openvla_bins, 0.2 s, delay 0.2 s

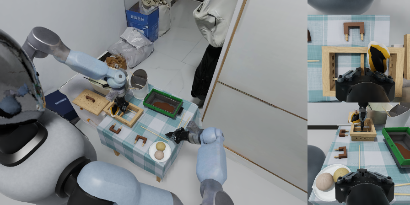R 71 183 1071, -65 9 76, 52 -67 53, 1. L -191 62 1202, 0 62 78, -85 -41 33, 10. Camera 1001, 0 -62 -78

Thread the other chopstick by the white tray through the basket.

131 131 126 128 128 128 2 128 128 128 128 128 128 0
